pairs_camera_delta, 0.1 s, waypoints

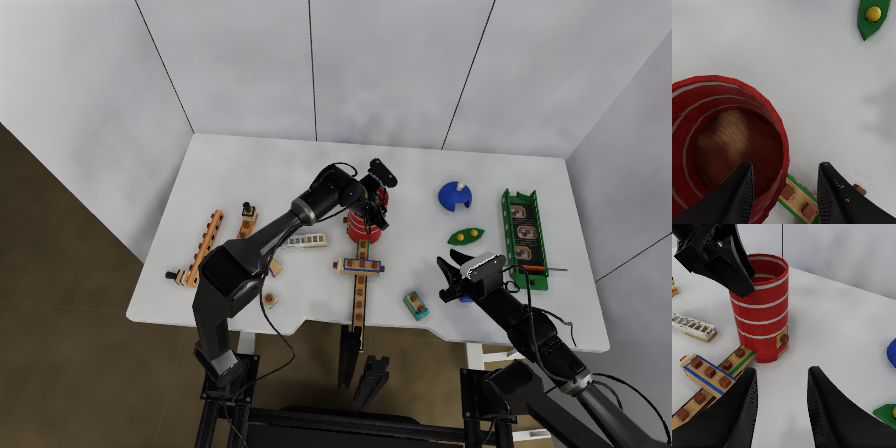R 236 73 842, -46 -52 71, 87 -43 25, 27. L 94 -31 952, 40 19 89, 57 71 -41, 35. Camera 993, 1 -49 -87

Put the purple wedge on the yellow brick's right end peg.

R: position x=+0 y=+0 z=+0 rotation rx=-0.3 ry=-0.5 rz=-0.2 grip=+1 | L: position x=-37 y=+5 z=-33 rotation rx=+3.9 ry=-3.1 rz=+9.8 grip=+21
